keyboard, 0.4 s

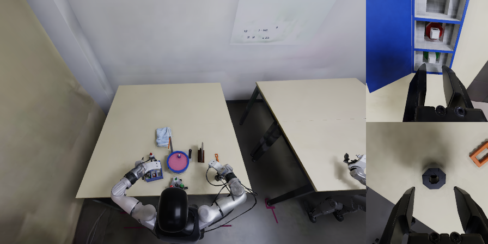R 232 1026 319, -10 99 6, 70 2 72, 50. L -256 1003 331, 4 100 0, 22 0 -98, 21. Camera 1072, -1 79 62, 100 2 0

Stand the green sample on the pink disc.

L> f13
